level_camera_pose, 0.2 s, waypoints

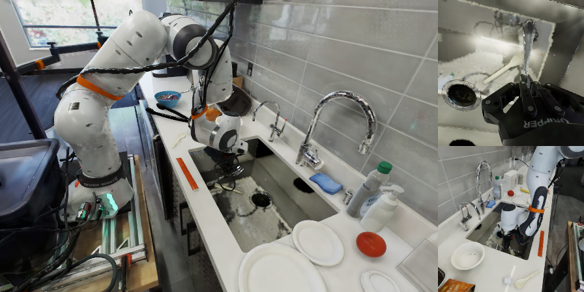R 68 733 807, -1 100 0, -57 0 82, 9. Camera 787, 3 57 82, 100 -5 0
R517683452499600500443500582009

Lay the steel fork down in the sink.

R517686452500600500443500582000
